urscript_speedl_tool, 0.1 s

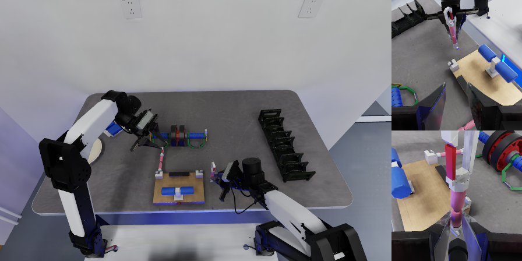R 71 714 357, -76 51 41, 46 -3 89, 12. L -132 595 433, 74 62 -26, -45 18 -87, 27. Camera 815, 0 76 64, 100 0 0

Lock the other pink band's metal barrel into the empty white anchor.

speedl(in_tool([-0.013, 0.066, 0.064, -0.37, -0.04, 0.38]), a=5) # right
rq_move(255) # right
speedl(in_tool([0.000, 0.000, 0.000, 0.00, 0.00, 0.00]), a=5) # left
rq_move(175) # left
